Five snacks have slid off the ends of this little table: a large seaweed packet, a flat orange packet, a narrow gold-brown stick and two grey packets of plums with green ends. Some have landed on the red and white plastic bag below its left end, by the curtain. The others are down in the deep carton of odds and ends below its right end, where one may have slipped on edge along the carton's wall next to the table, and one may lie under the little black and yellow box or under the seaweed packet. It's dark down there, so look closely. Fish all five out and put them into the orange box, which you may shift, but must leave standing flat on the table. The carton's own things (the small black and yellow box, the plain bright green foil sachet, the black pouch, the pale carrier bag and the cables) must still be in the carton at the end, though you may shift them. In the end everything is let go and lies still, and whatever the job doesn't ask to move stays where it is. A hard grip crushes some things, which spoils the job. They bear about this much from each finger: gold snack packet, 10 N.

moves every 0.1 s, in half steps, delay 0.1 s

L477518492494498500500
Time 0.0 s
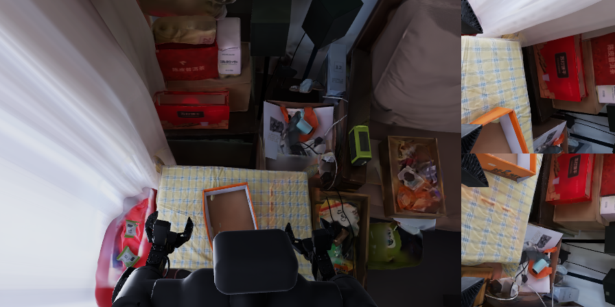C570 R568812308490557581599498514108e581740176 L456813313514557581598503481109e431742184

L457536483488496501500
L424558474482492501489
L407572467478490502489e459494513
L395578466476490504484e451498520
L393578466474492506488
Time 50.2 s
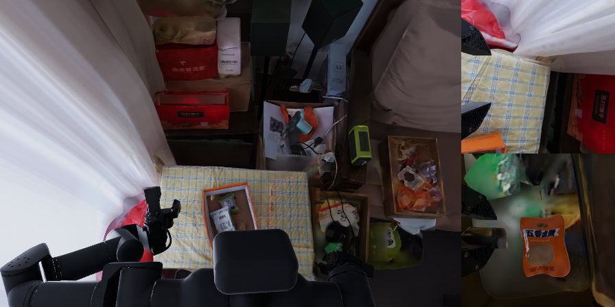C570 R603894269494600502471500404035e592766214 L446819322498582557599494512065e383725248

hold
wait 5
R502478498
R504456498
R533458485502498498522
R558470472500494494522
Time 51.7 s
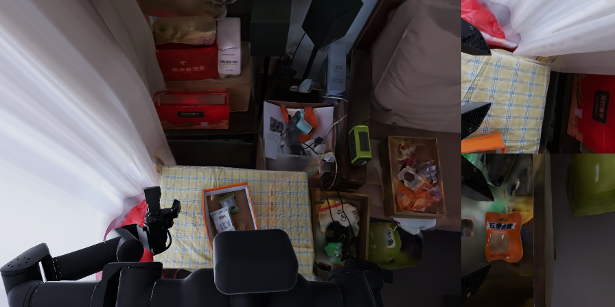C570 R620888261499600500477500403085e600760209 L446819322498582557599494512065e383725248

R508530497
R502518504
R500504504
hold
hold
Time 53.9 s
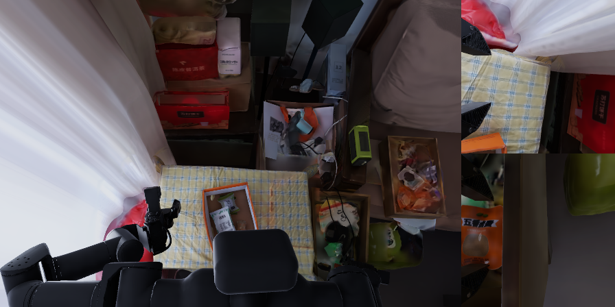C570 R622899261500600501478501402082e599764219 L446819322498582557599494512065e383725248

R498500498500500500460
R498500500500500502460
R498502500500500502460
hold
R500500500
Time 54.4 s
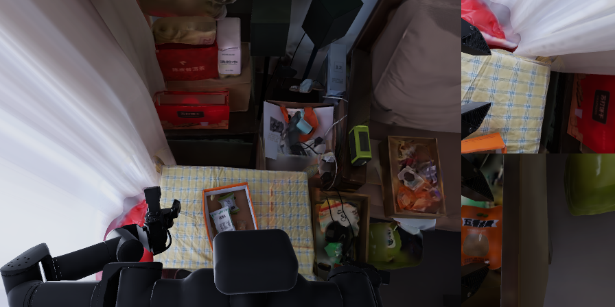C570 R622899261500600501478501402081e599764218 L446819322498582557599494512065e383725248

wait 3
R500478502
R500454504
R507428519504498500490
R509412533508494499490
R510394547512492499490
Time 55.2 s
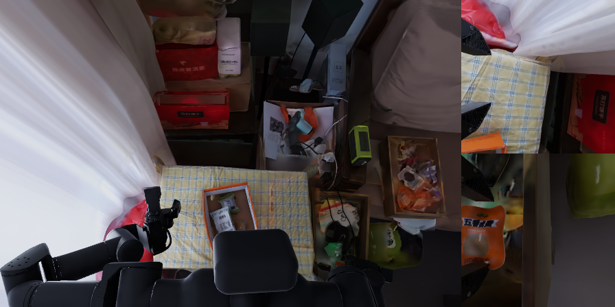C570 R621889264499600502479502402081e601760211 L446819322498582557599494512065e383725248

R508384550512494499490
R506382552512494499490
R502382554514492501490
R484386555514492501490
R468390555514490499490e488486469
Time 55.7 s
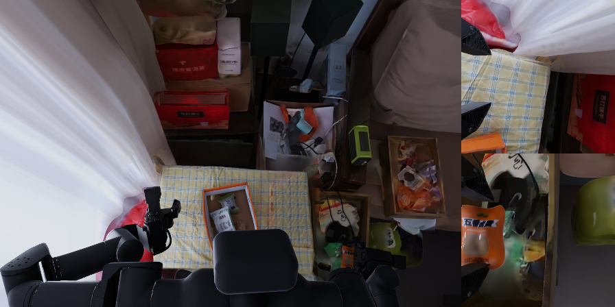C570 R620860278498599513485512402081e605752200 L446819322498582557599494512065e383725248

R434406551514490501490e470498470
R413418547514492503490
R393438538514492503490
R384452533514492501490
R374460528512492503490
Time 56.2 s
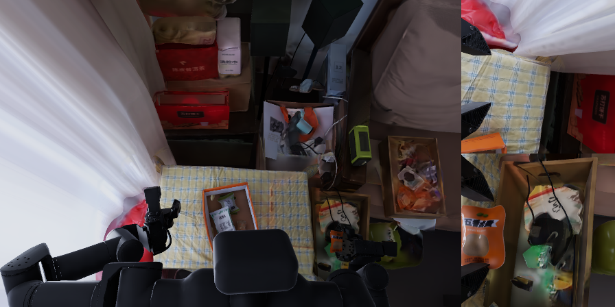C570 R601839290497597525493524403081e598751194 L446819322498582557599494512065e383725248

R372460528512494505490
R370464530512494505490
R370466532512492503490e467522511
R366468532504490506490e478534534
R366470530496488506490
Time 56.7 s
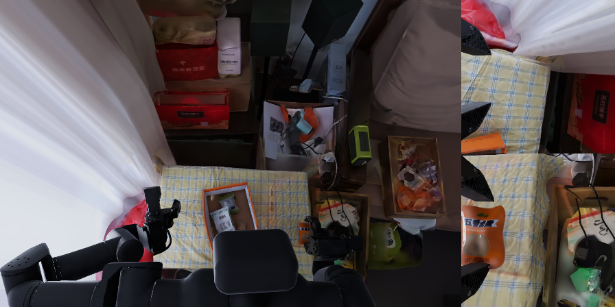C570 R570830296494594533498533406081e586757194 L446819322498582557599494512065e383725248

R366470538494488506490
R366472538495490508490e460554577
R368476538495490508490e462550585
R368478538494488504490
R368490538492488505490
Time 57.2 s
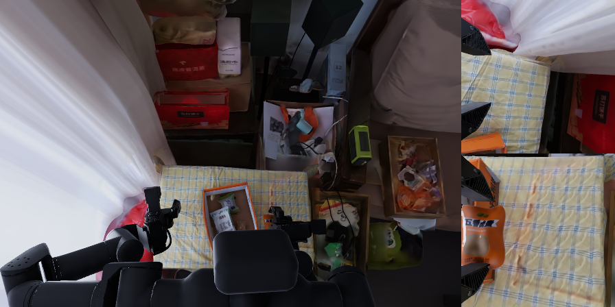C570 R538825303487596525505526404081e576768210 L446819322498582557599494512065e383725248

R368502536492488507490e440528587
R408534525492488505490e477518574
R443558518494486502490
R481566509496490498490
R494560504496494498490
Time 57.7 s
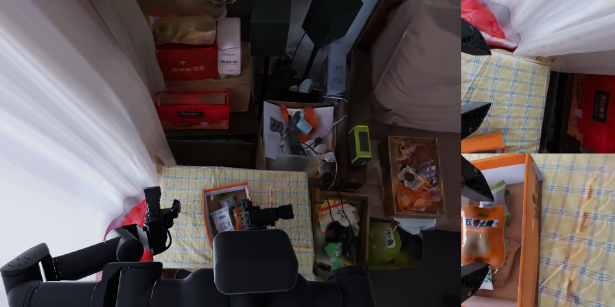C570 R515832309481597517514520403081e566774226 L446819322498582557599494512065e383725248

R500550500e532504532
R504542502498498498490e539504535
R506532504
R502526504
R502516502500500500514e517500515
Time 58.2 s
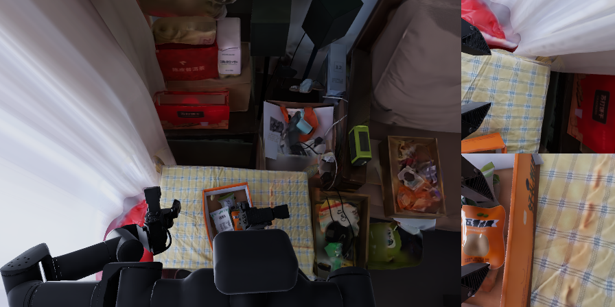C570 R514843309482597514517518403081e570775231 L446819322498582557599494512065e383725248

R502506502500500500514e519500513
R504500504502498498512
R502500502502500500506
R504500502
hold
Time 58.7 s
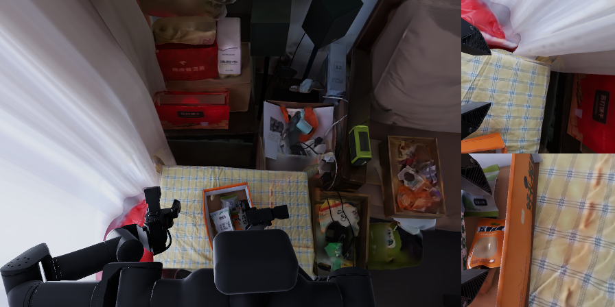C570 R514845309482597515517518403094e572775233 L446819322498582557599494512065e383725248

hold
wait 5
R502478500504500502500
R506458500510500503500
R512432497517498507500e549492482
R514414493521498508500e560488475
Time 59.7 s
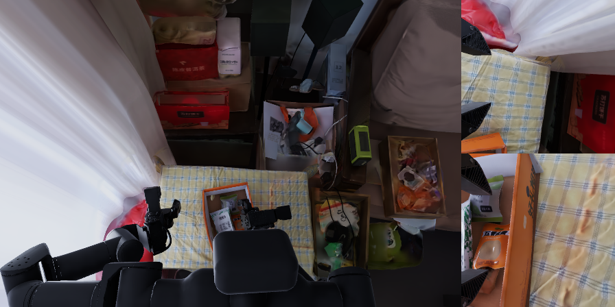C570 R515838310480596520516524404094e575774230 L446819322498582557599494512065e383725248

R516414493523500506500
R513426487519500507500
R513442485514498505500
R513454489512500503500
R509466491508500503500
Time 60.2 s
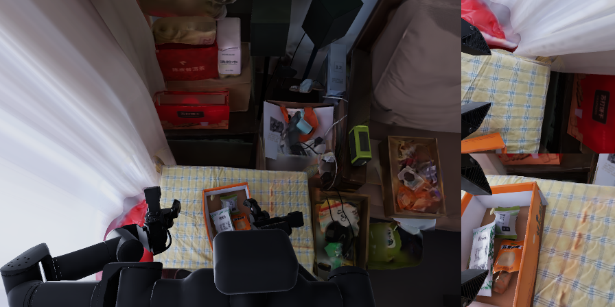C570 R519819308474590536515541410094e586771223 L446819322498582557599494512065e383725248

R507472491506500504500e521492490
R506484496
R500496498
hold
hold
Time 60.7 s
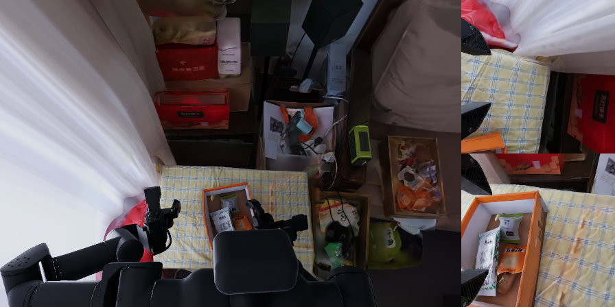C570 R520814307473588540514544412094e590769221 L446819322498582557599494512065e383725248

hold
hold
hold
hold
hold
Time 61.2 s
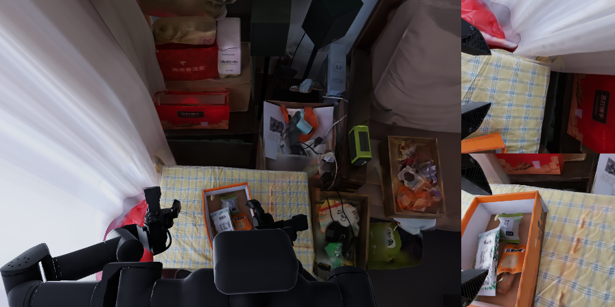C570 R520815307473588540514544412094e590769221 L446819322498582557599494512065e383725248

hold
hold
hold
hold
hold
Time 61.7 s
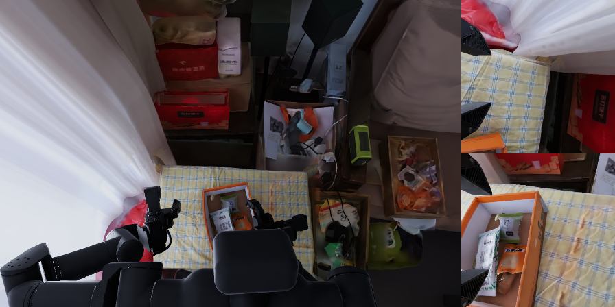C570 R520815307473588540514544412094e590769221 L446819322498582557599494512065e383725248

done
